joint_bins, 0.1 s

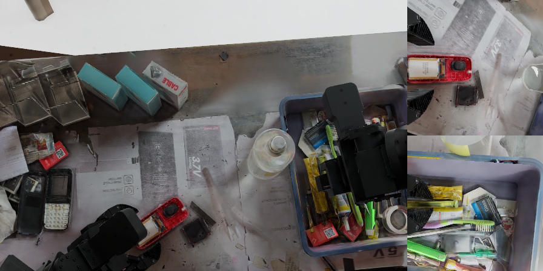R joints -84 -50 133 -120 -134 9 -52, 244 -190 52, 0 -1 -100, 14 -99 1, 10. L joints 38 43 -17 -136 -8 46 -27, 185 154 36, 26 -43 -87, -86 -51 0, 64. Camera 170 44 916, 20 -2 -98, -8 -100 0

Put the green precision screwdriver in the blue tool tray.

128 128 128 128 128 128 128 0 128 128 128 128 128 128 128 156
